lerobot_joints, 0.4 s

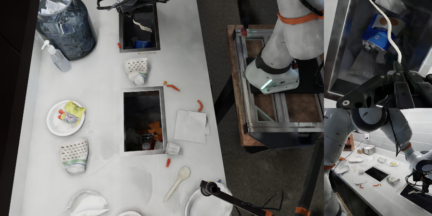R joints -7 34 -20 -108 17 140 29, 566 -279 44, -1 0 -100, 92 40 -1, 4. Camera 431 499 904, 0 -36 -93, -100 0 0
{"j1.pos": -7.1, "j2.pos": 33.6, "j3.pos": -20.1, "j4.pos": -108.3, "j5.pos": 17.3, "j6.pos": 139.6, "j7.pos": 28.6, "grip.pos": 5}

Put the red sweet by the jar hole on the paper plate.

{"j1.pos": -7.6, "j2.pos": 33.8, "j3.pos": -19.9, "j4.pos": -107.7, "j5.pos": 17.2, "j6.pos": 139.2, "j7.pos": 29.0, "grip.pos": 34}
